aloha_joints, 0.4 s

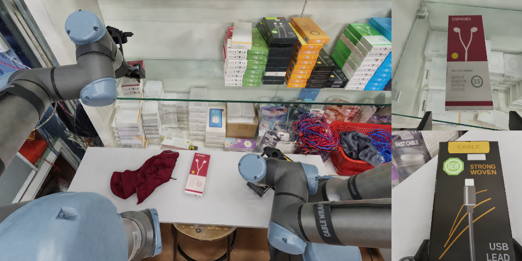R joints -19 -70 -158 -57 62 121, 294 -251 23, 36 -38 -85, -72 -69 0, 88. L joints -76 -71 -120 -46 87 5, 497 275 329, 55 7 -84, 13 -99 0, 87. Camera -119 -6 773, 66 4 -75, 4 -100 -2
[-1.331, -1.237, -2.098, -0.802, 1.510, 0.090, 1.00, -0.340, -1.228, -2.759, -0.994, 1.086, 2.104, 1.00]

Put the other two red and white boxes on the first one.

[-1.339, -1.312, -2.062, -0.764, 1.515, 0.083, 0.99, -0.340, -1.228, -2.759, -0.994, 1.086, 2.104, 1.00]
